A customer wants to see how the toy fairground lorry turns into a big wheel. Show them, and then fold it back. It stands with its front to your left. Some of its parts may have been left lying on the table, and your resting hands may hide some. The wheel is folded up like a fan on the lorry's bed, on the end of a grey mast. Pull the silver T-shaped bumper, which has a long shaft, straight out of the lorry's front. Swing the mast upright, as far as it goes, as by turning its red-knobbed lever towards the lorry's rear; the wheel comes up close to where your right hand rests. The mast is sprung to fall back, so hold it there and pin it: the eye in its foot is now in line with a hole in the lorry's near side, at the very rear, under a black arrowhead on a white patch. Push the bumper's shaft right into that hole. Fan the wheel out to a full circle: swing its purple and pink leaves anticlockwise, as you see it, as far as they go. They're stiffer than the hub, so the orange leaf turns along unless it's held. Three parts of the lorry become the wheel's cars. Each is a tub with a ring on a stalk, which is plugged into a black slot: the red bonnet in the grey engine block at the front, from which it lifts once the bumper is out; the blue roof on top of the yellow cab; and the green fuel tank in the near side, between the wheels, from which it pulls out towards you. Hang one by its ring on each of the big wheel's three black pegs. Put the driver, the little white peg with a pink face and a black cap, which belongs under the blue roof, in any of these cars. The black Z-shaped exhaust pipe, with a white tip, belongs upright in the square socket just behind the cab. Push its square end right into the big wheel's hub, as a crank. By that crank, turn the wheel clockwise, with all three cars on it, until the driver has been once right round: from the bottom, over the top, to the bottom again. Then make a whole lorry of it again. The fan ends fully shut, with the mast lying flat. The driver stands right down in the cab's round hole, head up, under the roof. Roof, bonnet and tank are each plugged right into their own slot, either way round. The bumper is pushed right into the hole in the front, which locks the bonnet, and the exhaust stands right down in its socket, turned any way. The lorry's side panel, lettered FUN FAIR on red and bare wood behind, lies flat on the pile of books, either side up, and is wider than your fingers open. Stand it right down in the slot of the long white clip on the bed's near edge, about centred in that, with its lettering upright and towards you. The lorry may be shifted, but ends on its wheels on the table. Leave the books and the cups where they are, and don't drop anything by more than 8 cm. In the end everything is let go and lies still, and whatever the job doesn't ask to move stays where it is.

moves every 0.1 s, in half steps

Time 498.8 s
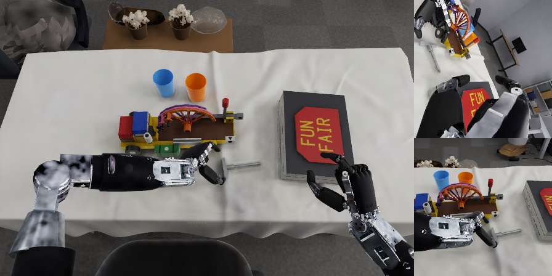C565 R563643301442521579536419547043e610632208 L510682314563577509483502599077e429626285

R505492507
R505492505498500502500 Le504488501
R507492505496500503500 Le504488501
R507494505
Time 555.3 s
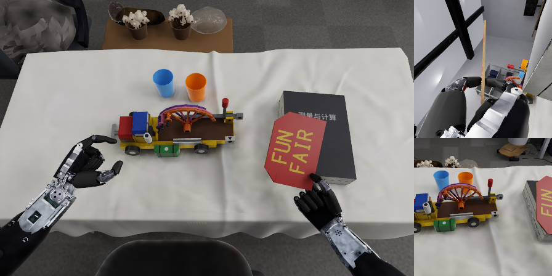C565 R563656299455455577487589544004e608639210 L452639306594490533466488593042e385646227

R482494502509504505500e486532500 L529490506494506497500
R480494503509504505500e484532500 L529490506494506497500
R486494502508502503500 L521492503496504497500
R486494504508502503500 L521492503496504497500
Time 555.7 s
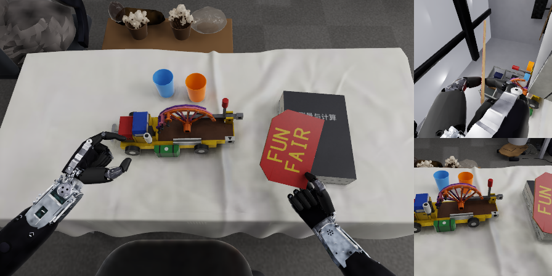C565 R560655300458450575486586550004e606644210 L457637307595490531469493595042e386648231

R484496504509504505500 L525494505492506497500
R482496504509504505500 L529490506492506497500
R482494504509502505500 L529490506494506497500
R482494504511502505500 L529492506493506495500
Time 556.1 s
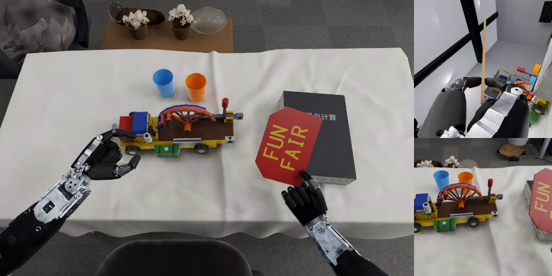C565 R557654301461443573485582556004e604649212 L463636308596490527473500596042e388650236

R482494504511504505500 L527492506494506497500
R482494504509504505500 L527492506494506497500
R486496502506502503500 L521492505494504497500
R486498502506502503500 L521494505494504497495
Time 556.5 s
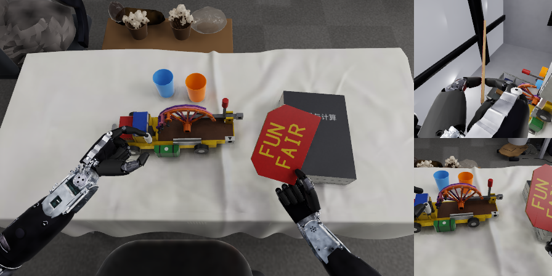C565 R554653301464438570484578561004e601653213 L468635309596489524476505597040e391652240

R484496504508504503500 L525494505494504497495
R482494504510504503500 L529492506494504497500
R482494504511502505500 L529490506494506497500
R482496504509502505500 L529492506494506497500
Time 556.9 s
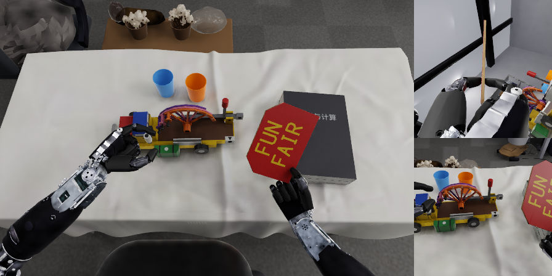C565 R550651302468432566484573566004e598657215 L473633310597489521480511597036e394654244

R482496504509504505500 L529492506494506497500
R482494504509504505500 L529492506494506497500
R486496504506502503500 L521494505496504499500
R486496504506502503500 L521494503496502499500
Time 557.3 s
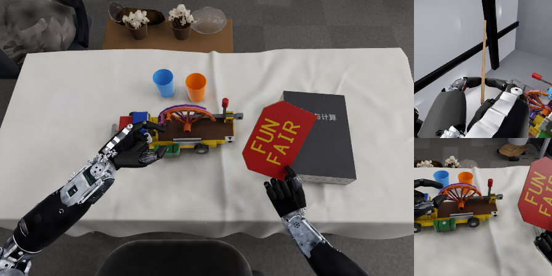C565 R548650303471428563484569571004e595660217 L478632311598488519483515597036e398656249

R482496504508504503500 L525494505494502497500
R480494505511504505500 L529492504494506497500
R481494507509504505500 L529492504494506499500
R481496507509504505500 L529492506494504499500
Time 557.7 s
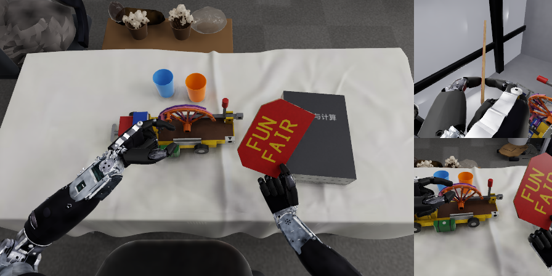C565 R544649304476423559485563576004e592664220 L484631312598488517486521597036e401657253

R482496504509502505500 L529492506496504497500
R482496504508502503500 L531492504496504497500
R486496504508502501500 L523496503496504499500
R480494505509504505500e473520510 L523496503496504499500
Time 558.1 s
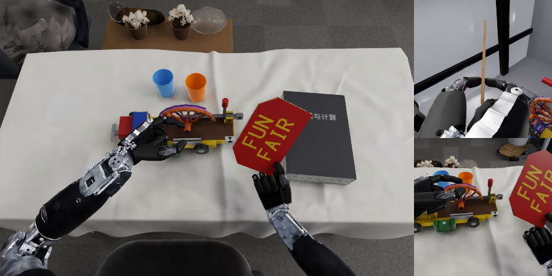C565 R541649305478419555485558580004e588667223 L489630313598487514489524596036e406658257

R475494507513506506500e464526515 L525494505496502499500
R473492510513506506500 L529492504496504499500
R473492510513506506500 L529494504496504499500
R473492508513506506500 L529494504496502499500
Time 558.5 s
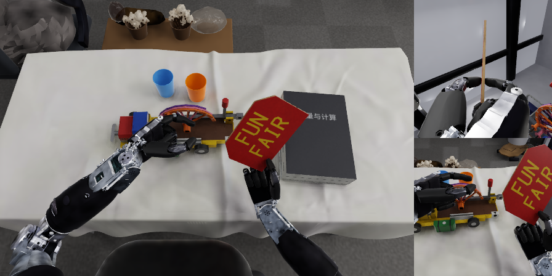C565 R536647306485413548487550586004e581671226 L494629314598487513491527596036e410659260

R471494508513506506500 L516496502
R471494508513506506500 L506498501
R473494508511504505500
R475494507509504505500
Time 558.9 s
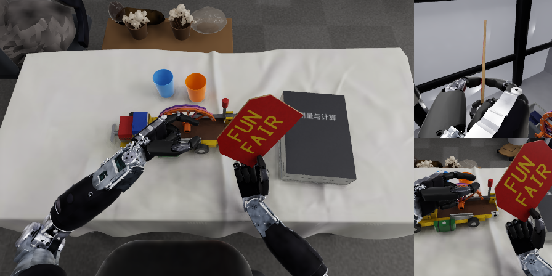C565 R531646308490409541489542590004e574674230 L495628314598486513491528596036e411659261

R477494507509504505500e461514509
R479496507508502503500e462512505 Le492490503
R485496506506504503500 Le492490503
R487496506506504503500
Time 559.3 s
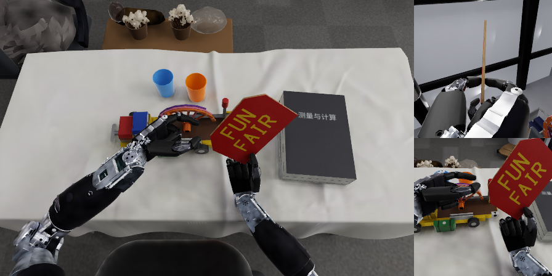C565 R527645309493407536490537593004e568676232 L496628314598486513492528596036e411658261

R487496506506504503500
R488498504504502503500
R488496504504502503500
R490498503e474506500
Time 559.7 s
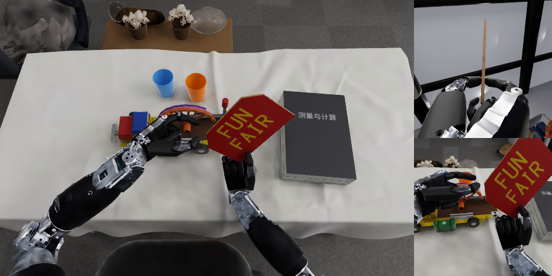C565 R525644310495406533491533594004e564677234 L496628314598486513492528596036e411658261

R490498503504502501500e471506496
R492500503
R493498505502502502500
R491498505504502501500
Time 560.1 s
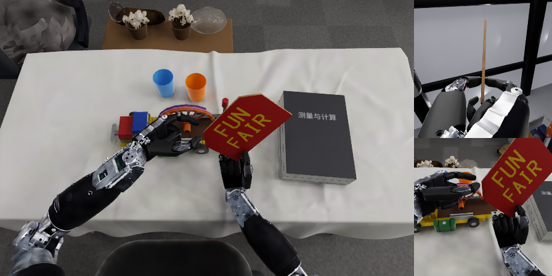C565 R523644310497405531492531595004e560678234 L496628314598486513492528596036e411658261

R490498503504502501500
R490498503504502501500
R492496503504504501500e474504500
R490496503e471504498
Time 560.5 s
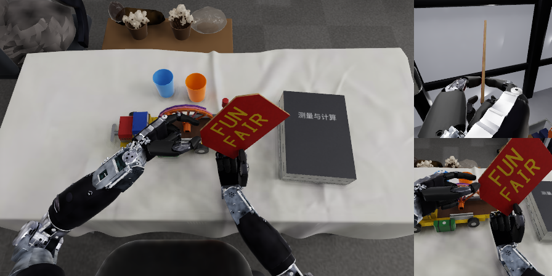C565 R521644311498404528493528596004e557678235 L496628314598486513492528596036e411658261

R490500503503502504500
R494502503
hold
hold
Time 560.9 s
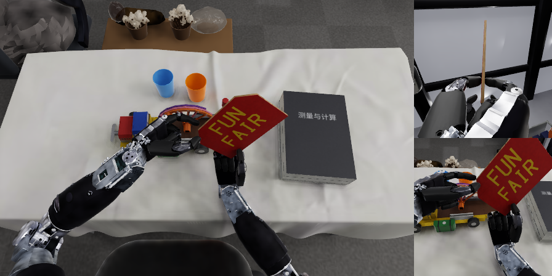C565 R520644311499404527494527596004e555678235 L496628314598486513492528596036e411658262

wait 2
L508498499
L516498498498498498500
L522498499
L522498499
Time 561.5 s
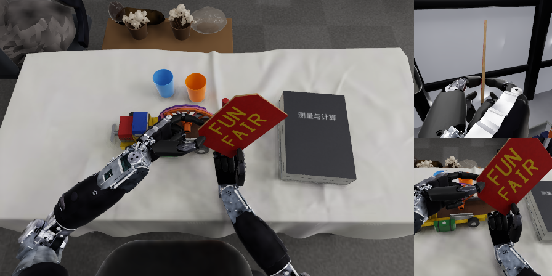C565 R520644311499404527494527596004e555678235 L499628314598486514491529595036e413659263

L520496501
L520496501
L512498500500502500467
Re491502495 L504500499500502500467
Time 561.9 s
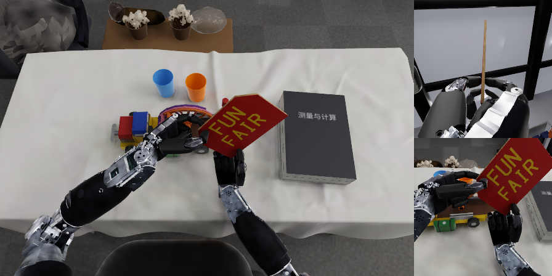C565 R520644311499404527494527596004e554678235 L502628315598486514491529595006e416659264

Re491502495
hold
hold
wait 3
R500500500500500500533
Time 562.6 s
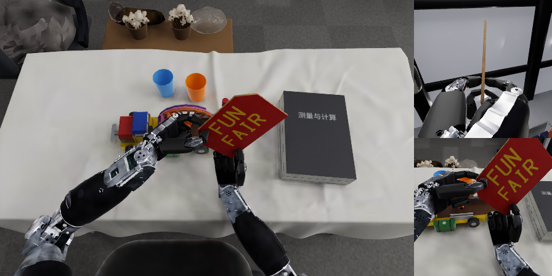C565 R520644311499404527494527596007e554678235 L502628315598486513491529595005e416659264

R500500500500500500533
R500500500500500500517
R500500500500500500505
hold
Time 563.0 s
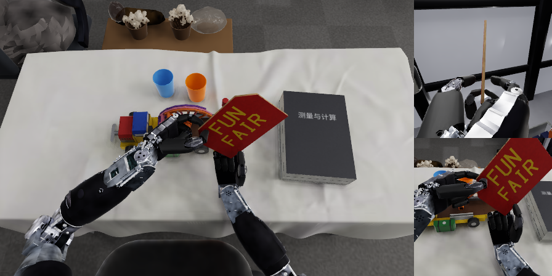C565 R520644311499404527494527596026e553678234 L502628315598486513491529595005e416659264

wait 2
R500508498
R501514496
R501518496
R499516496 Le493490505
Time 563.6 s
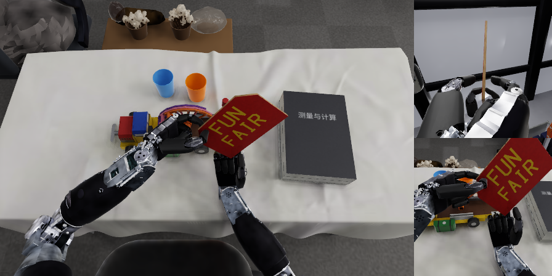C565 R520646310500404526494526596026e553679233 L502628315598486513492529595005e415659264

R500516498 Le493490505
R500514498
R500512498
R500510498
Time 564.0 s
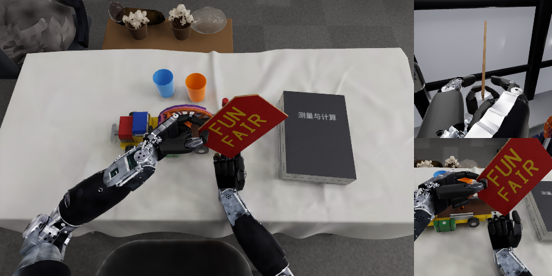C565 R520648310499404527494526596026e553679233 L502628315598486513492529595005e415658265

R500510498
R500510498
R500510498
R500512498
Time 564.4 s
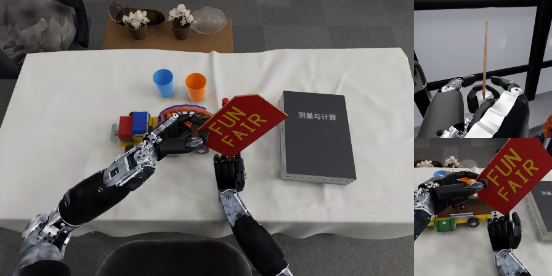C565 R520649309500403525494525597026e553679232 L502628315598486513492529595005e414657265

R500516500
R500520498
R500524498
R499528496
R499532496
R499534496
R499534496
R499534496
R499534496
R499534496
R499534496
R499534496
R499534496
R499534496
R499534496
R499534496
R499534496
R499534496
R499534496
R507528495497504492505 L490506503501500506500
R515524494498506486505 L481512507504502512500
R521520493499510480500 L477516509504502514500
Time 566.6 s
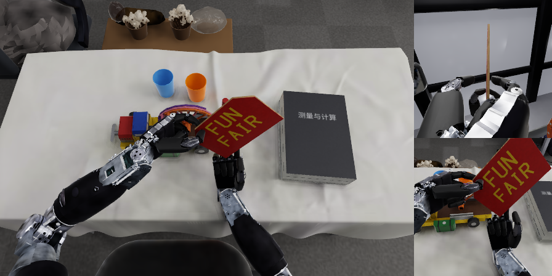C565 R520648309499403524494524597028e552679233 L499629315599490512491527596005e412656265

R500500500500500500500 L500500500500500500500
R500500500500500500500 L500500500500500500500
R484508504
R486506504 L496502501
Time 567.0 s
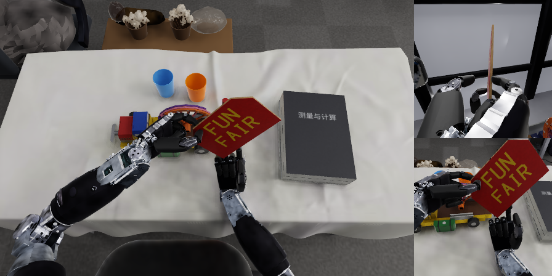C565 R521648308497403523497523597028e554679232 L499630316599491512491527596005e411655264

R494506503
R496508501
R496506501
R496506501 L490496499
R496506503 L480490499
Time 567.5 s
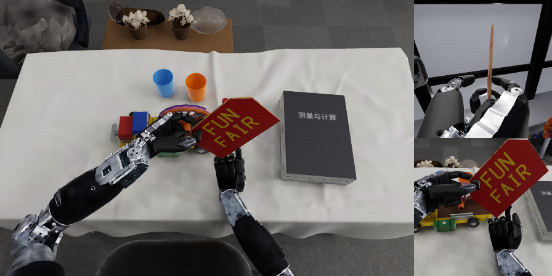C565 R520648308497403523497523597028e553679232 L498629316599492512491527596005e411655264

R498506502 L482490500
R504496501 L482492500
R510486501 L476490499
R510486499 L480490501
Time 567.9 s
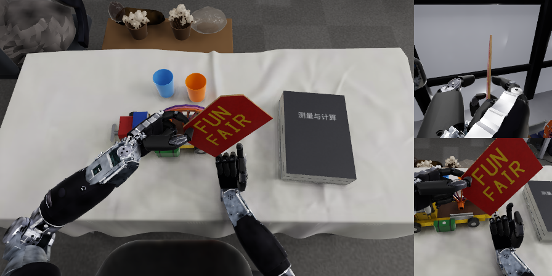C565 R521647309497403524497524597028e554679232 L493627316599492512491527596005e408654263

R514488498 L492496501
R520486499
R524484501 Le492488503
R524484501e509500491 Le492488503
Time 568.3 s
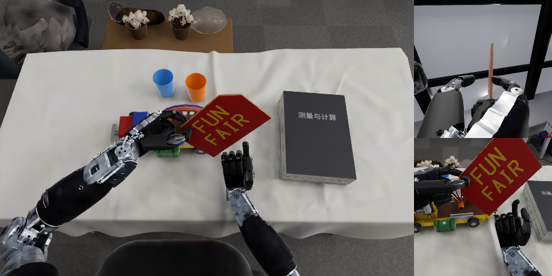C565 R525644308496403524496524597028e557679231 L493627316599491511491527596005e407653263

R514490500e501500492
R516490500499502496500
R520488499501504494500
R526486499501504492500
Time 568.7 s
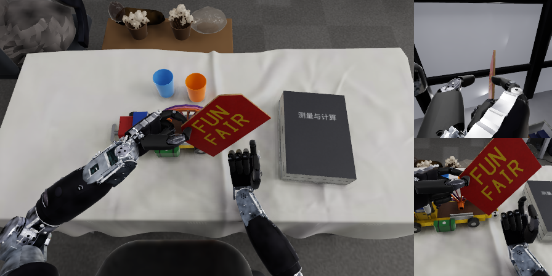C565 R529641308494403524499524597028e559678230 L493627316599492512491527596005e406652263

R526486500501504492500
R518490500501504494500
R518490500500506486505
R524490499501510478505
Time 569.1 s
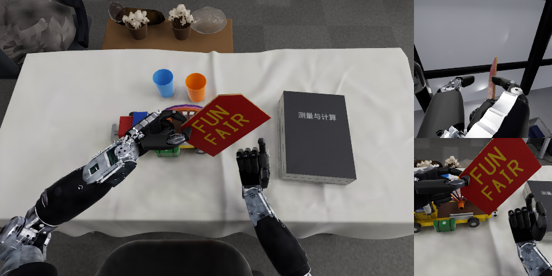C565 R533639308487404524504523597029e564677230 L493627316599492512491527596005e406652263

R526490499503512477500
R520492499501510480505 L493506505503502506500
R518494500502508482500 L483514508504504512500
R518496498502508482500 L480516513504504514500
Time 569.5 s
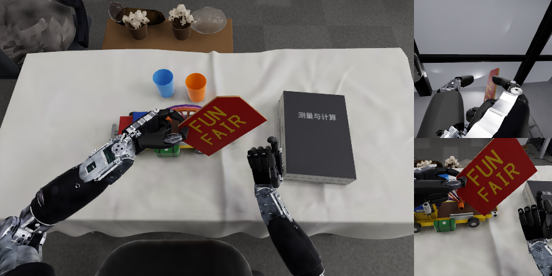C565 R537637308474406524514520597031e570676229 L491628317599496510492525597005e404650263

R516498498502508482500 L480516513506502513500
R514498498502510482500 L480514513506504515500
R516496500501512480500 L480512515507506519500
R516496500501510478500 L478510517507504521500
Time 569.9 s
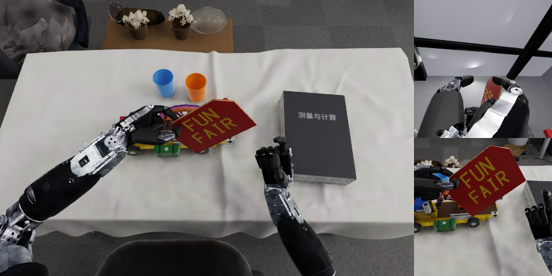C565 R540637308463410525524517596031e575674228 L486631320599508506492519598005e401645263

R512498498502506486500 L485506510504502514500
R512500498502508484506 L487506510504504514500
R514500498501512478506 L484510514507506521500
R514498498501512478500 L482508517507504521500e489460508
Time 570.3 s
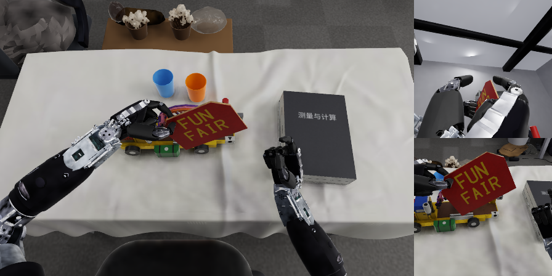C565 R542636307453416527533512594034e579672227 L483633322598520504493515599005e399640264

R514498498503510475500 L482510517507504521500
R516500498502512473500 L482512517507506525500
R514500498501512478500e515492490 L486508514505504522500
R512500498501510478506e513492488 L488510514505504520500
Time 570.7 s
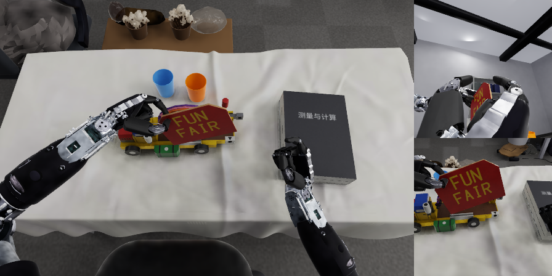C565 R545636307441425530541504591035e584670225 L480636325593536502495509599005e398633266

R514500498503512475506 L486516514507504523500
R512502498501510480500 L487514512507504521500
R510502499502510482500 L491516511505502520500
R510500499501510480500 L493522511505502520500
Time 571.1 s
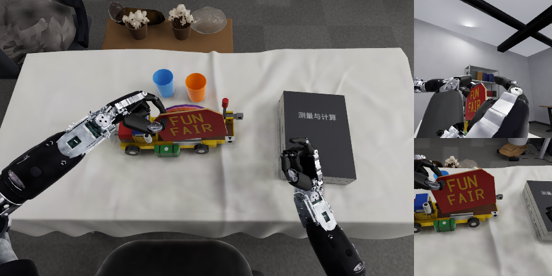C565 R547637307433434534548496587036e587668224 L478639328587550501496504600005e398629267

R512500498501510478500 L493524511505502522500
R508502499502506484500 L497516506504502514500
R508502499500506486505 L499516504501500510500
R508502499500508484505 L499524504502500514500
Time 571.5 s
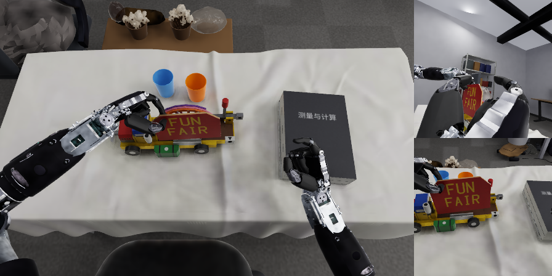C565 R548637306427443538552489584038e590665222 L477644330581559502496501600005e399627268

R510500499502510482500 L501528506502500516500e505486509
R508500499502508484500 L501524506502500514500e505486509
R510502499503510477505 L501512504503502508500
R514504498502516467505
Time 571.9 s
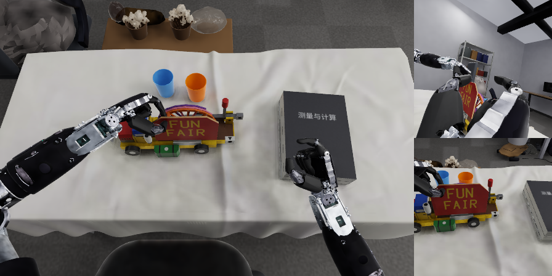C565 R550637306422454543556479580039e593663220 L476648331576565503496499600005e400626269

R518504498501518466505
R516504496503516465505
R516504496503516465505
R516504496503516465505
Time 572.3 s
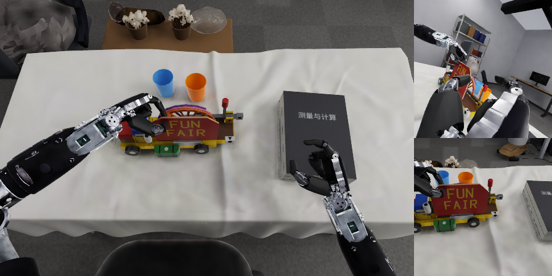C565 R553638306419474552558462572042e597658217 L477648331576565503497499600005e400626270

R516504496501516466500
R516504498502516467500
R518504498503516465500
R518504496504516467500
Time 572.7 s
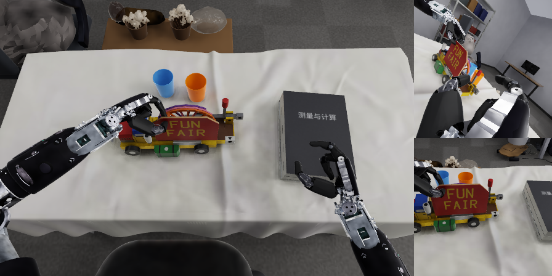C565 R557639305422493562555446564042e601653214 L477648331576565503497499600005e400626270

R510502497502508482500
R508502497500508484500
R512502498501510478500 Le498488500
R512502496501510478500 Le498488500
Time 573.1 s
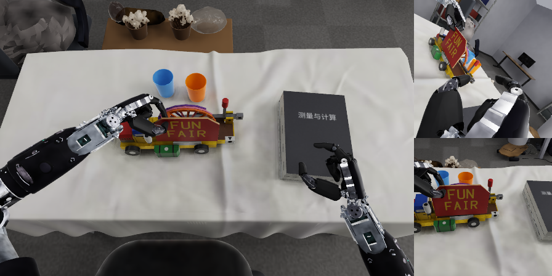C565 R559640305426504567551438560042e603650212 L477648330576565502497500600005e400625270

R512502498502508482500
R510500499502508484500
R510500499502508484500
R508502497502506486500
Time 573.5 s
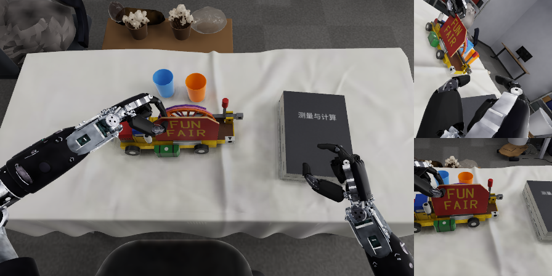C565 R561640304431512572546431556043e604647210 L477648330576565503497499600005e400624270

R508502497500506488500e501498492
R508500499501504490500
R510500499501504492500
R510502499501504490500
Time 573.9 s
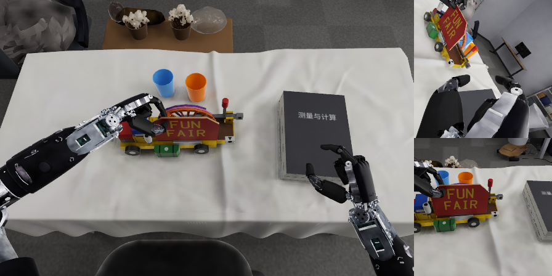C565 R563640304435516574543427554043e604646209 L477648330576565503497499600005e400624270

R508500499501504490500
R508500499501504490500
R510500497501504490500
R510500499501506490500
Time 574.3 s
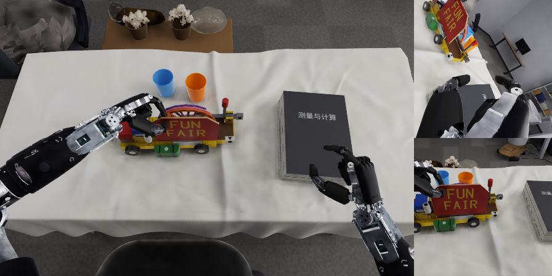C565 R565641304439521576539424552043e605645207 L477648330576565503497499600005e400624270

R504500499499504494500
hold
hold
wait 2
L500504500500498498500
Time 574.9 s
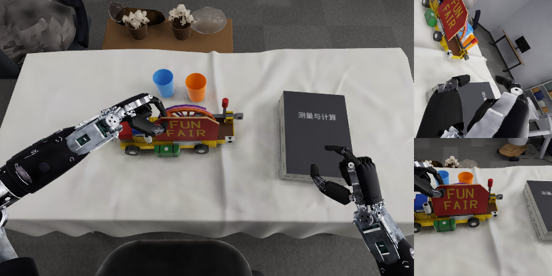C565 R565640304440522577539424552043e605644207 L477648331576565503497499600005e400624270

L500508500
L500510498500498498500
L502506498
L502506498
